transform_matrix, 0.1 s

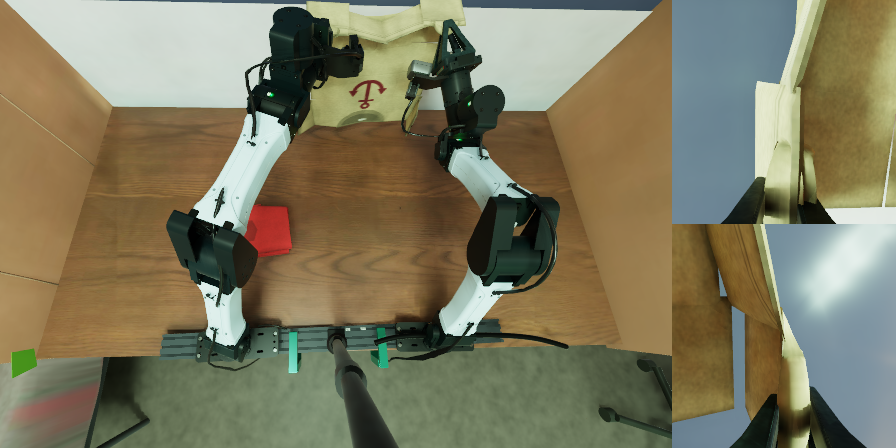R 596 -223 407, 89 19 42, -43 3 90, 12. L 607 24 402, 95 -29 -11, -12 1 -99, 11. Camera 65 30 785, 32 -4 -95, -3 -100 4
right matrix: -0.163 -0.428 0.889 0.596 0.981 0.028 0.193 -0.223 -0.107 0.903 0.415 0.407; gripper: 0.012
left matrix: -0.285 -0.115 0.952 0.607 -0.958 0.009 -0.286 0.024 0.025 -0.993 -0.113 0.402; gripper: 0.011

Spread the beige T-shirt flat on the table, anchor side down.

right matrix: -0.153 -0.413 0.898 0.601 0.984 0.022 0.178 -0.228 -0.093 0.910 0.403 0.399; gripper: 0.000
left matrix: -0.300 -0.120 0.946 0.607 -0.954 0.019 -0.300 0.022 0.018 -0.993 -0.121 0.400; gripper: 0.000
